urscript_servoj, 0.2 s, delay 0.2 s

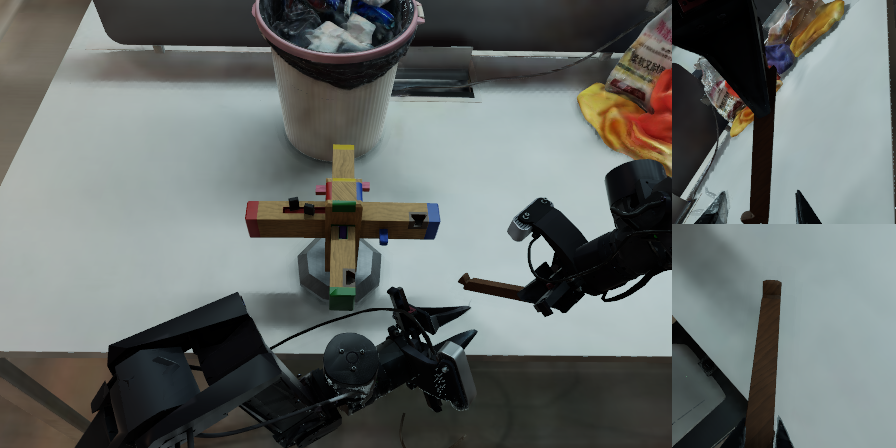R joints -3 96 75 -60 -26 -42, 340 -238 110, 12 43 -90, 69 -69 -23, 13. L joints -57 130 53 78 1 48, 299 -151 92, 54 -84 1, -59 -38 -71, 31. Camera -2 12 716, 58 2 -81, 6 -100 2
servoj([-0.0492, 1.6696, 1.3096, -1.0420, -0.4596, -0.7400]) # right
rq_move(219) # right
servoj([-1.0009, 2.2714, 0.9213, 1.3665, 0.0216, 0.8297]) # left
rq_move(166) # left

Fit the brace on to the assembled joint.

servoj([-0.0345, 1.7221, 1.3919, -1.2138, -0.4981, -0.8573]) # right
rq_move(255) # right
rq_move(169) # left
